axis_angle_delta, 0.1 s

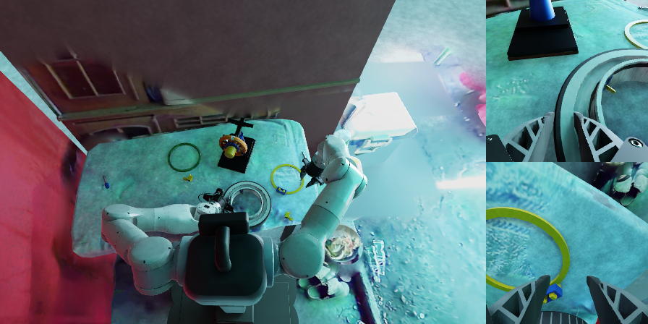R 424 -357 77, -14 30 -94, -90 -43 0, 42. L 388 16 49, 66 -35 -67, -48 -88 -2, 21. Camera -169 -33 1320, 50 -3 -86, -5 -100 0

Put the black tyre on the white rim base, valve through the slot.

right position: 0.0 0.0 0.0; gripper: 4.1
left position: -0.1 0.0 -0.1; rotation: 0.77 0.59 -0.23 0.2; gripper: 3.6
